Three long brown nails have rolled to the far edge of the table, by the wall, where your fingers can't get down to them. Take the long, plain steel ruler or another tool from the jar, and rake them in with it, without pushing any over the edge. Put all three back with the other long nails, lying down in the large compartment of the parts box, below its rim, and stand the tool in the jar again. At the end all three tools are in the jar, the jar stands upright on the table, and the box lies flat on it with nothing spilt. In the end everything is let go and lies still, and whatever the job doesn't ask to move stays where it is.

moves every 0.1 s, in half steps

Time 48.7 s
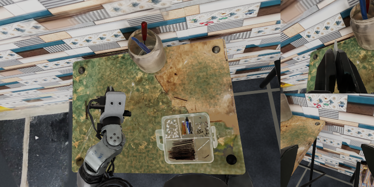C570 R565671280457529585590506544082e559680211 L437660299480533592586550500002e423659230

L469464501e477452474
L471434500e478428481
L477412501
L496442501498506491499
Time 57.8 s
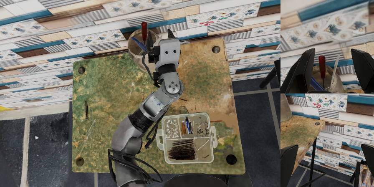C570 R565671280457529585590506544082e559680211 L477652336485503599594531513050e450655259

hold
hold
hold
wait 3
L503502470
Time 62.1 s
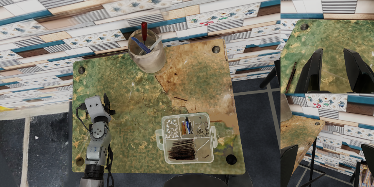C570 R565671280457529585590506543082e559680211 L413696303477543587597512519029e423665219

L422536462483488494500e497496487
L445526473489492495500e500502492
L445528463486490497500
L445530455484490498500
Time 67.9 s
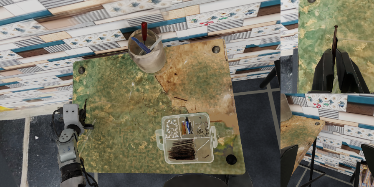C570 R565671280457529585590506543082e559680211 L396700292494567574599514495006e419654221

L498496502
hold
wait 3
L530508494498510498495
L560516489497522495495
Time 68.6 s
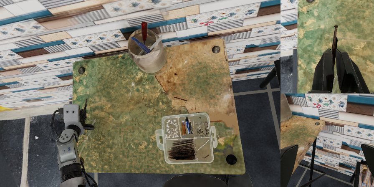C570 R565671280457529585590506543082e559680211 L398701291497568573599514492006e419654220

L572518488497528495495
L579512495499528494495
L582512498500530492495
L580514498498528491495
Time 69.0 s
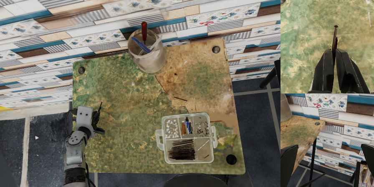C570 R565671280457529585590506543082e559680211 L411703289511569572596511475006e419654217

L581516494498530491495
L585522488494530490495
L581520487494528490495
L584518484494530492495
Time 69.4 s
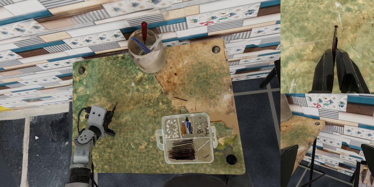C570 R565671280457529585590506543082e559680211 L424705288526569567591505459006e419654217

L586514480494530492495
L584512480494530492495e503516497
L584510474494530492495e503514495
L583506469493530494495
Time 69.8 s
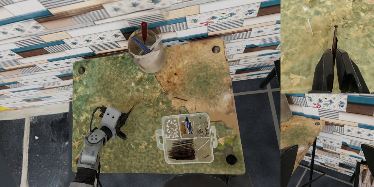C570 R565671280457529585590506543082e559680211 L438706284541569559582500443006e419656216

L581500469495530495495
L582498465495530497495
L581500457493530496495
L582498453493530496495
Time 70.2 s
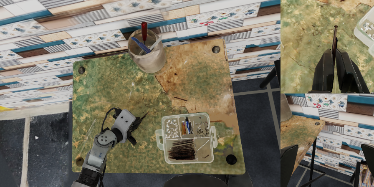C570 R565671280457529585590506543082e559680211 L451705279552570549571497429006e419655216

L555500467495518497495
L553498465495518497495
L559496456494522499495
L574492445493528496495
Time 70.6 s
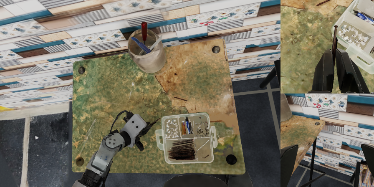C570 R565671280457529585590506543082e559680211 L460703273558570541561496421006e419653216

L552496458495520497495e501506496
L551496454493520496495e501508494
L555494449494522499495
L563490440496528499495
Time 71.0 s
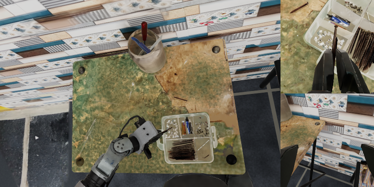C570 R565671280457529585590506543082e559680211 L469702266564570531550493414006e419653216

L564496434494532499495
L563502430492534498495
L551506438492530500495
L542524440490534498495
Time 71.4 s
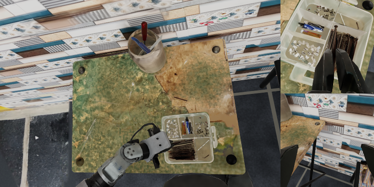C570 R565671280457529585590506543082e559680211 L478701256568571518533492406006e419654217

L536542440490538498495
L524556458493528496495
L512564474494514499495
L505554487496504499495
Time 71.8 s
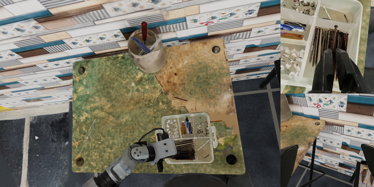C570 R565671280457529585590506543082e559680211 L481709252571571507520489403006e421660218

L505542489
L505524489
L507514487
L509506488497502497514
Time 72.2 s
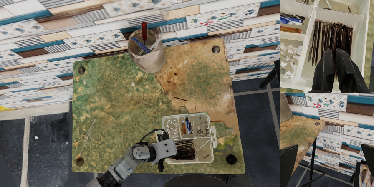C570 R565671280457529585590506543082e559680211 L480713252570571507520489403007e421662218

L511504488497502497513
L510502490497502497509
L508502490
L506502491
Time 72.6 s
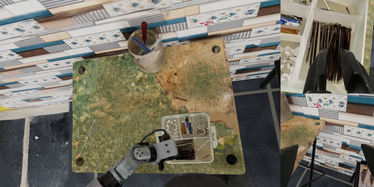C570 R565671280457529585590506543082e559680211 L481713251571571506520488403017e421662218

L505500495
L503476497
L500452498
L495418521
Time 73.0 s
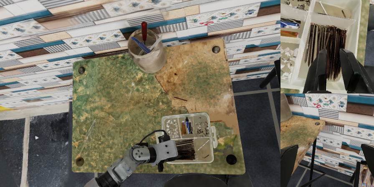C570 R565671280457529585590506543082e559680211 L481709250570571505519488402017e421660218

L493400541
L494428536
L497466514
L500492500
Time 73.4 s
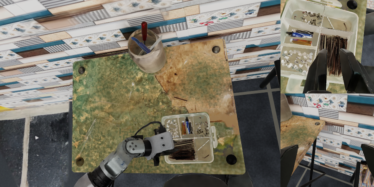C570 R565671280457529585590506543082e559680211 L480699255571571505519488402017e420655221

L500496502
L497498503
L497498503
L499498504
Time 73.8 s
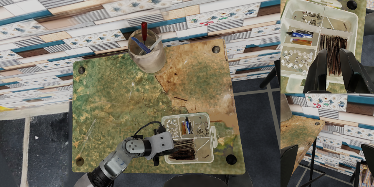C570 R565671280457529585590506543082e559680211 L480698255571571505519488403017e419655221

hold
hold
hold
hold
L493508529506510510506
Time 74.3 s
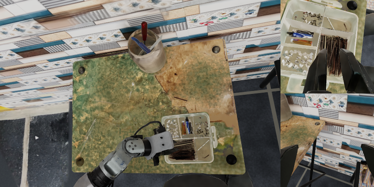C570 R565671280457529585590506543082e559680211 L480698256571570505518488402018e420655222

L489518557510520519506
L487524548508518520500
L484532546501516523500
L486526554503520523500
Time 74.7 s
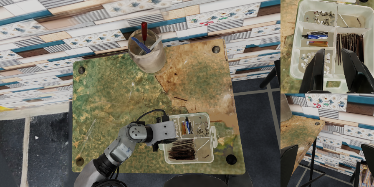C570 R565671280457529585590506543082e559680211 L479700266564576501508495400023e423658231

L491520559508520520500
L488518561507518524500
L492512570509520525500
L497508569507518522500
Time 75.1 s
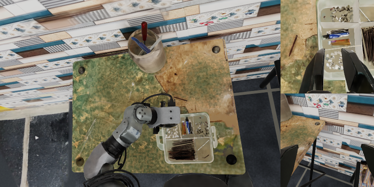C570 R565671280457529585590506543082e559680211 L479701278555583498496501400023e430659243

L495510569508518526500
L496506571510518529500
L499504561509516525500
L494510552509514525500
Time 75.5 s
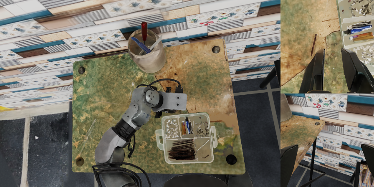C570 R565671280457529585590506543082e559680211 L480702289543590497485504401023e438657252

L497510549509516523500
L502508548511516523500
L496504534509510516500
L497510522507508514500
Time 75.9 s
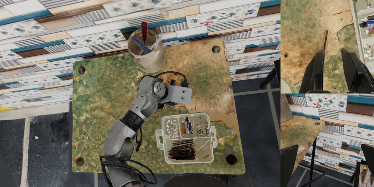C570 R565671280457529585590506543082e559680211 L480704295534594498478506403023e444656256

L500512518507510514500
L504512517508510512500
L502510517508510512500
L501506515508508510500
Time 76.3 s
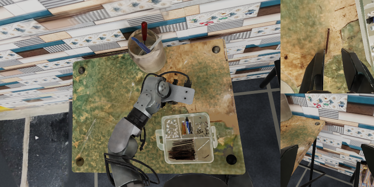C570 R565671280457529585590506543082e559680211 L480707297528596498473506404023e447657257

L503504515508508508500
L503504515506506508500
L505504515506506508500
L503500515506506508500
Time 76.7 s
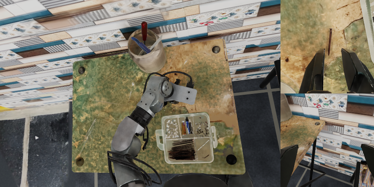C570 R565671280457529585590506543082e559680211 L481710298524597498470506405023e450657258

L501496513507504506500
L502492509505504503500
L502492509506504501500e501486504
L503492507
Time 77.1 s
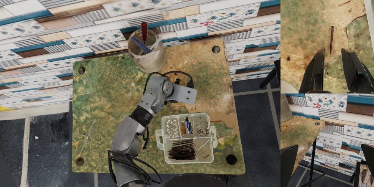C570 R565671280457529585590506543082e559680211 L480710299522597500469507405023e450657259

L503492505
L503496503
L503494505
L501496504
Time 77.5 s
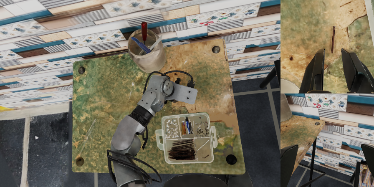C570 R565671280457529585590506543082e559680211 L480709299522597501468508406023e450656259

hold
hold
hold
hold
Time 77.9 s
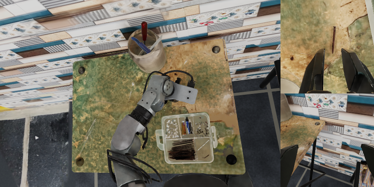C570 R565671280457529585590506543082e559680211 L481709299522597501468508406023e450656259

L502524498
L503548497
L503556497
L502548500
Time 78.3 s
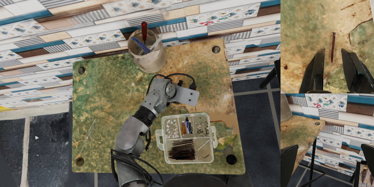C570 R565671280457529585590506543082e559680211 L482716299524597501468509406023e452658259

L498534502
L496528499
L494520499
L496514499
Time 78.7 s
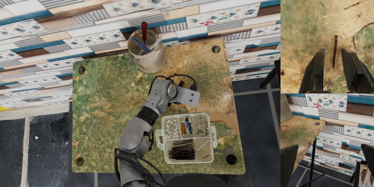C570 R565671280457529585590506543082e559680211 L483719299524597501468509406023e455660259

L495510497497500503478
L495510495497500503478
L495510495497500503490
L495508495
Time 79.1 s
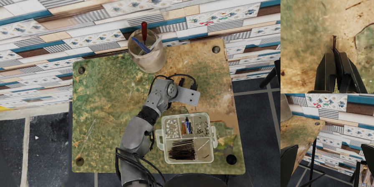C570 R565671280457529585590506543082e559680211 L483719300524597501468509406003e455660259

L495508495
L497508495
L495482495495498503499
L497456493492498500499
L500424480488496499499
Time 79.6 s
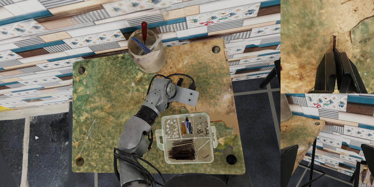C570 R565671280457529585590506543082e559680211 L481716299521598498468505405003e454658259

L506402473488494497499
L512430474493496496499
L514464485497500495499
L511486496
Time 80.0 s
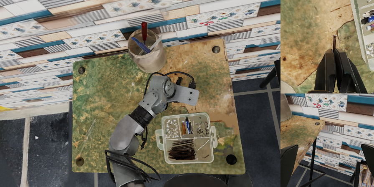C570 R565671280457529585590506543082e559680211 L481706295521598495470501405002e449654259

L506490501
L503490503
L505490503
L503492503
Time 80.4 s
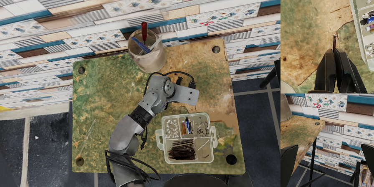C570 R565671280457529585590506543082e559680211 L481706295522597495470501404002e449654259

L503494503
L502496500
hold
hold
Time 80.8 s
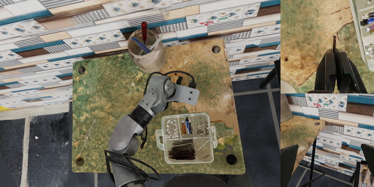C570 R565671280457529585590506543082e559680211 L482705295522597495470502405002e449654259

hold
hold
L494496472492494498499
L488494442485488495499
L488496442485490495499
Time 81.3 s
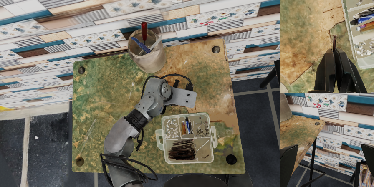C570 R565671280457529585590506543082e559680211 L480704290524597492475498403002e445654257

L498496434483492492499
L502494427482490490499
L497496421480486489499
L504492419481488492499
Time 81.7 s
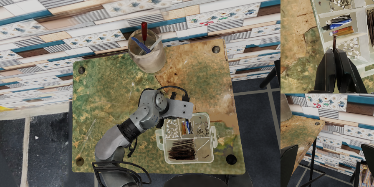C570 R565671280457529585590506543082e559680211 L479703278529594483481488403002e438654253

L504490419485490495499e468492477
L503490423487492495499e472490479
L500494418488492499499
L503496413487494501499
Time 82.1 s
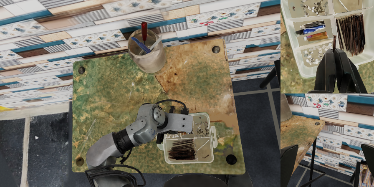C570 R565671280457529585590506543082e559680211 L479701265532592478486482403002e433654249

L501496420491494504499
L501514424491494504499
L498532426490492506499
L498536438490492506499
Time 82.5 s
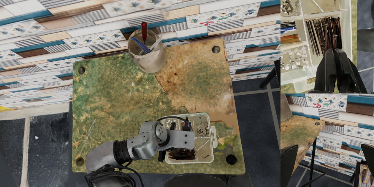C570 R565671280457529585590506543082e559680211 L479703252531592474490476403002e431657246

L500540465495496505499
L501550486
L499552494
L498544498
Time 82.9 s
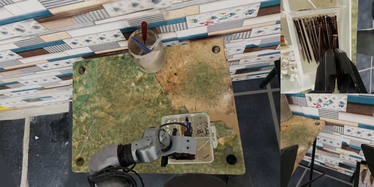C570 R565671280457529585590506543082e559680211 L480710249530592473492474404002e432661244

L498528498
L499518496
L497510493498500500514
L497508493498500500513
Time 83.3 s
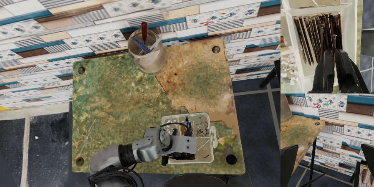C570 R565671280457529585590506543082e559680211 L480712249530592473492475404009e432662244

L497508493498500500509
L499506494
L499506496
L498504498
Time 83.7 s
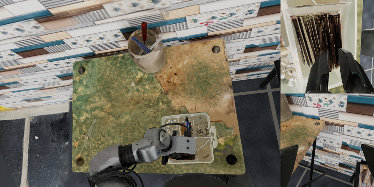C570 R565671280457529585590506543082e559680211 L480713249530591473492474404014e432662244

L498478498
L500454498
L499414506
L495392511
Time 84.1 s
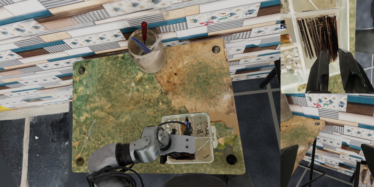C570 R565671280457529585590506543082e559680211 L479703250530592475492476403014e432657246

L492376517498498500540
L493374513496498499540
L497420505496498499540
L498466498494498501536
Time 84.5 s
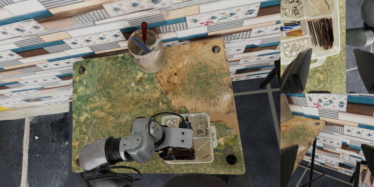C570 R565671280457529585590506543082e559680211 L478686253530592475491477403065e432646249

L499494496494498501523
L500496498496500499510
hold
hold
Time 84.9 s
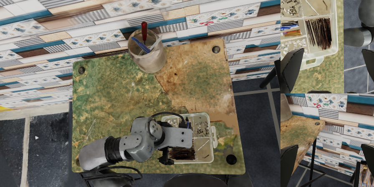C570 R565671280457529585590506543082e559680211 L478685253530592474491475404082e432646249

hold
hold
hold
hold
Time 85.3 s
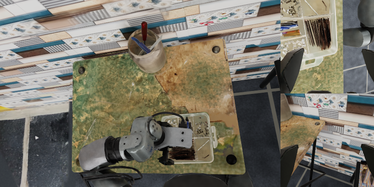C570 R565671280457529585590506543082e559680211 L478685253530592473492474404082e432646249

hold
hold
hold
hold
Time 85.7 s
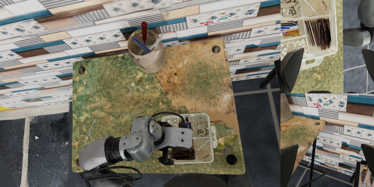C570 R565671280457529585590506543082e559680211 L478685253530592473492474404082e432646249

hold
hold
hold
hold
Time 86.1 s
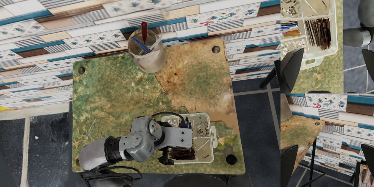C570 R565671280457529585590506543082e559680211 L478685253530592473492474404082e432646249

done
